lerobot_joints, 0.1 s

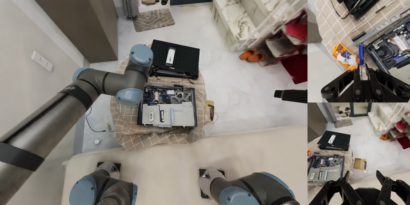R joints -72 -54 -111 -78 81 15, 374 -370 325, 48 -1 -88, 0 -100 1, 88. L joints -99 -97 -109 -64 107 26, 486 173 62, 4 30 -95, -58 -77 -26, 22. Camera 228 23 628, 32 4 -95, 5 -100 -3
{"right_j1.pos": -72.4, "right_j2.pos": -53.6, "right_j3.pos": -110.7, "right_j4.pos": -78.3, "right_j5.pos": 81.2, "right_j6.pos": 15.2, "right_grip.pos": 100, "left_j1.pos": -98.9, "left_j2.pos": -97.1, "left_j3.pos": -109.5, "left_j4.pos": -64.2, "left_j5.pos": 107.3, "left_j6.pos": 26.2, "left_grip.pos": 25}

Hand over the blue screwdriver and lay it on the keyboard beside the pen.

{"right_j1.pos": -72.4, "right_j2.pos": -53.6, "right_j3.pos": -110.7, "right_j4.pos": -78.3, "right_j5.pos": 81.2, "right_j6.pos": 15.2, "right_grip.pos": 100, "left_j1.pos": -98.8, "left_j2.pos": -97.1, "left_j3.pos": -109.6, "left_j4.pos": -64.2, "left_j5.pos": 107.4, "left_j6.pos": 26.3, "left_grip.pos": 25}
